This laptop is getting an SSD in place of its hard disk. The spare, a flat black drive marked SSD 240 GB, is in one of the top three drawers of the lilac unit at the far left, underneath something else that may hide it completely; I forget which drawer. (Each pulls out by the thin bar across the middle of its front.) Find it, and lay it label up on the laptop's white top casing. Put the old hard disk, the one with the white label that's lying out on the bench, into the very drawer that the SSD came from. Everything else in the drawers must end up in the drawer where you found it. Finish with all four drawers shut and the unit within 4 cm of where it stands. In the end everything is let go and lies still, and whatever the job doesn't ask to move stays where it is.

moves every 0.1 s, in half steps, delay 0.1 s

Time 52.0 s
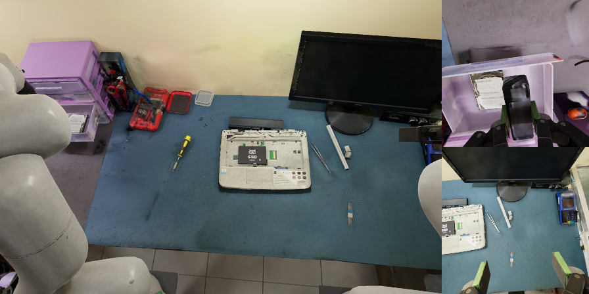C562 R596647330505587549600498494087e570607180 L334711397500600506400500504033e404598307

L499548510
L501550510
L501544508
L501536508
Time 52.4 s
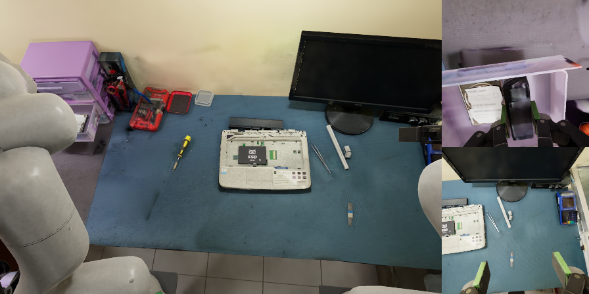C562 R596647330505587549600498494087e570607180 L334720398500600506400500504033e403602311

L500520506
L500512504
L500502504
L500498504
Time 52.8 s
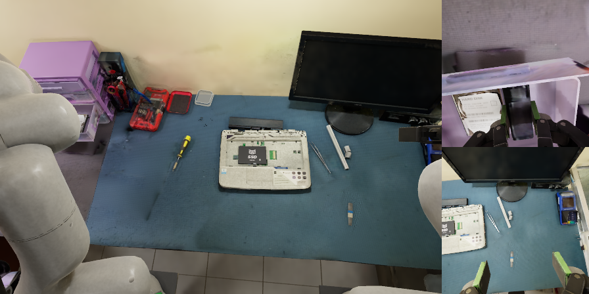C562 R596647330505587549600498494087e570607180 L334725398500600506400500504033e402604313

L500498504
L502498504
hold
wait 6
L500500500500500500516
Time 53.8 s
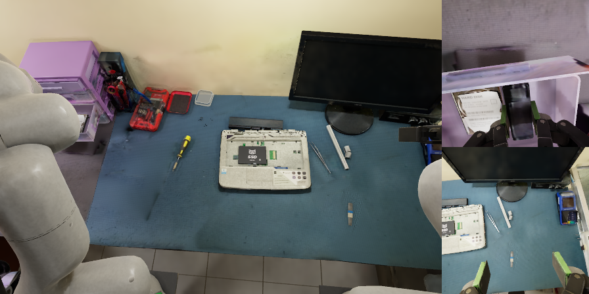C562 R596647330505587549600498494087e570607180 L334725399500600506400500504033e402604313

L500498500500500500516
L500480498500500500516
L500462494500500500509
L499434488
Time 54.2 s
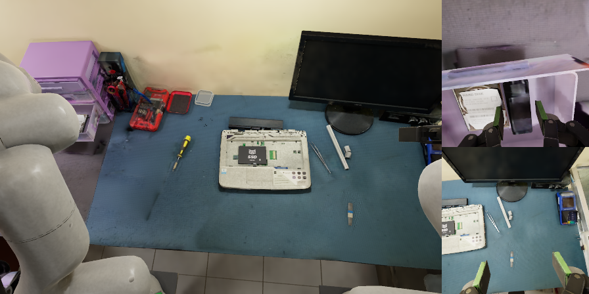C562 R596647330505587549600498494087e570607180 L334722399501600507400500504049e403603312

L503418484502500500500
L513444457522500501483
L520480429540498499483
L528512400554498499483
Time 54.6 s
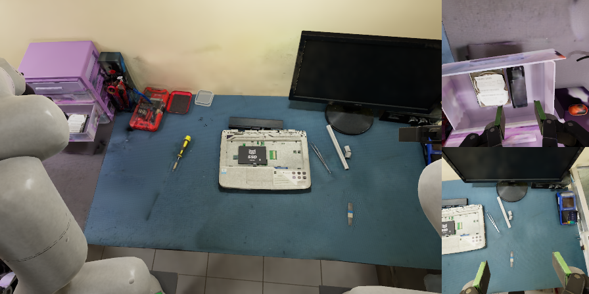C562 R596647330505587549600498494087e570607180 L335708394501599517400501504041e405594302

L528508412552500499493
L519502451532500500500
L514516461526500500500
L514522461530502500500
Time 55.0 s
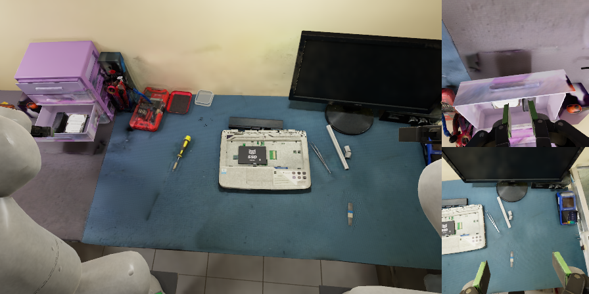C562 R596647330505587549600498494087e570607180 L340709379502589545400501503028e406584284

L510546465524500500500
L507560492508500501500
L501544542
L496528558
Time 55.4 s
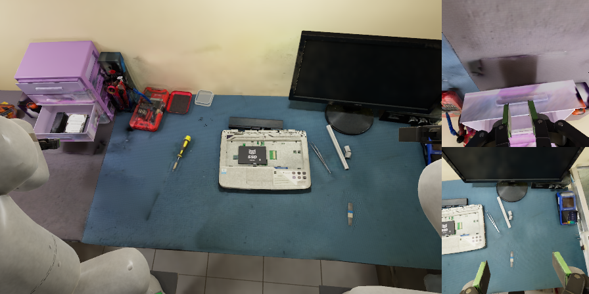C562 R596647330505587549600498494087e570607180 L342719377503583555400501504028e404586287

L498502568
L500504566
L501506572
L501506572
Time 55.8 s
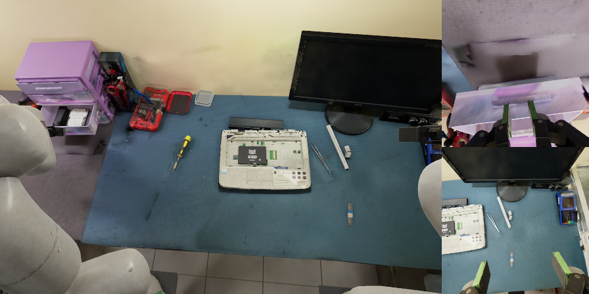C562 R596647330505587549600498494087e570607180 L342718392503583556400500504028e403591296

L500506570
L500506570
L500506562
L499506554
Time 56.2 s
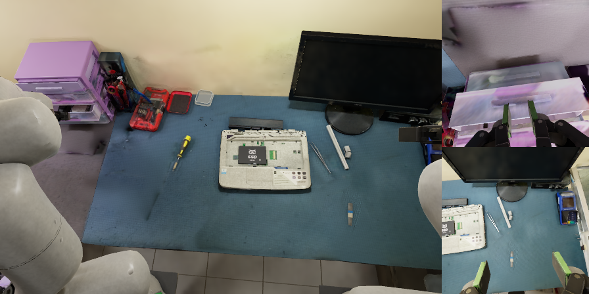C562 R596647330505587549600498494087e570607180 L342718404503583556400500504028e402595302

L500506532
L499506518
L498506504
L498504502
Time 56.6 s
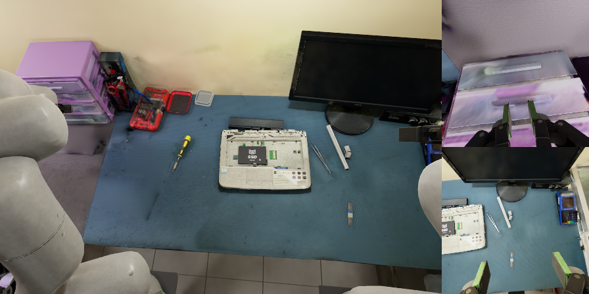C562 R596647330505587549600498494087e570607180 L343719410502583556400500504028e402598306

L498504502
L498504502
L498504502
L498504502
L498504502
L500504502
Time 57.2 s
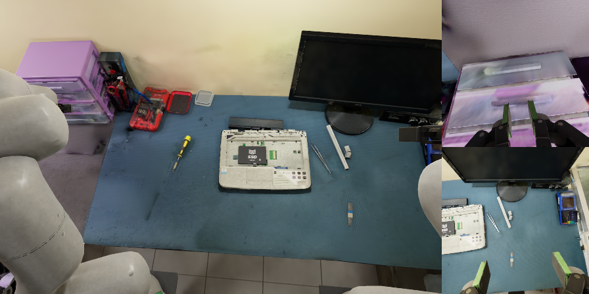C562 R596647330505587549600498494087e570607180 L342719411502583555400500504028e402598306

hold
hold
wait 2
L501490482500500500512
L500480464500500500512
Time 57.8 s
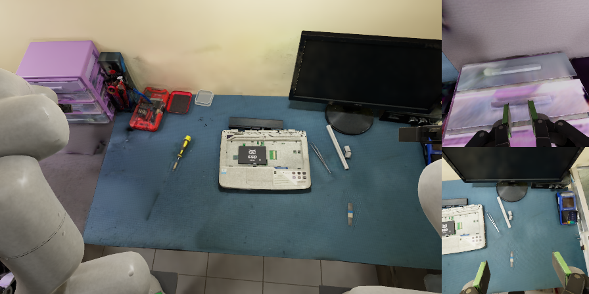C562 R596647330505587549600498494087e570607180 L342719411502583555400500504030e403597306

L500462430500500500532
L498450410502500500523
L500452410500500498540
L501458422500502500536
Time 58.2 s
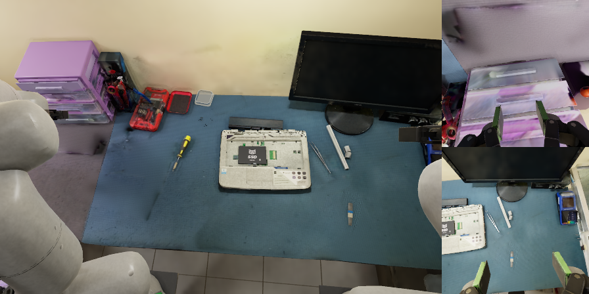C562 R596647330505587549600498494087e570607180 L342712398502583556400500503055e404591297

L501474450500502500527
L502484466500500500518
L501494482500500500509
L501496490
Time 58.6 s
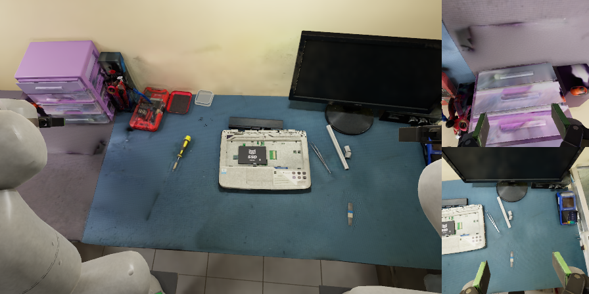C562 R596647330505587549600498494087e570607180 L341707389502583556400500504087e406586288

L502498494
L502498494
L502498494
L500498496
hold
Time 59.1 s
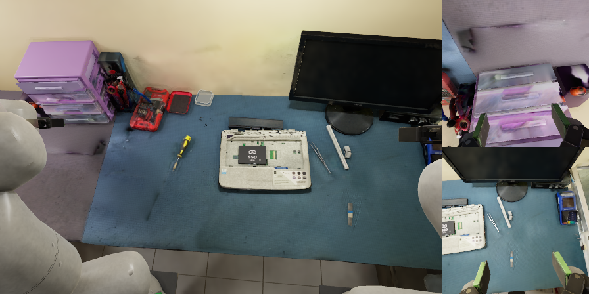C562 R596647330505587549600498494087e570607180 L342707388502583556400500504087e406586287

hold
hold
hold
hold
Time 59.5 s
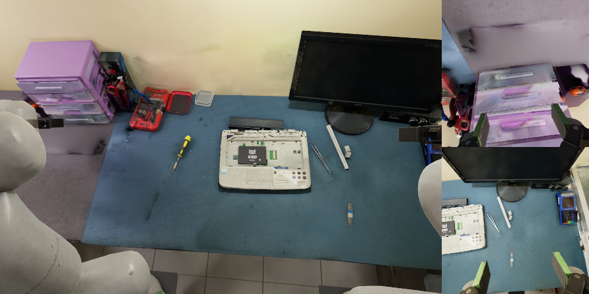C562 R596647330505587549600498494087e570607180 L341707388502583556400500504087e406586287

hold
hold
hold
hold
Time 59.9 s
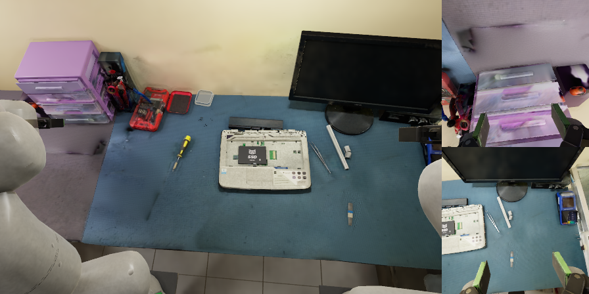C562 R596647330505587549600498494087e570607180 L341707388502583556400500504087e406586287

hold
hold
hold
hold
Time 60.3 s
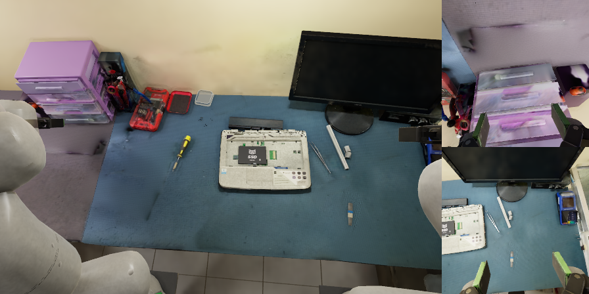C562 R596647330505587549600498494087e570607180 L341707388502583556400500504087e406586287

done
